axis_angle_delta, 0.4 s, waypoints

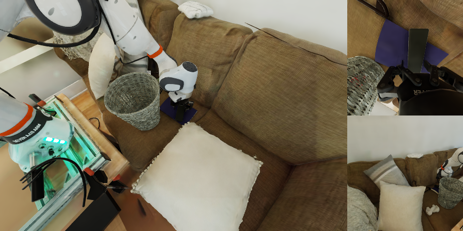R 537 -222 17, -12 13 -98, 48 -86 -17, 71. Camera 222 -531 719, 31 39 -87, 65 -75 -10

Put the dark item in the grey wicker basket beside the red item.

position: 1.0 0.0 -1.1; rotation: 0.68 -0.68 -0.26 1.6; gripper: 1.7
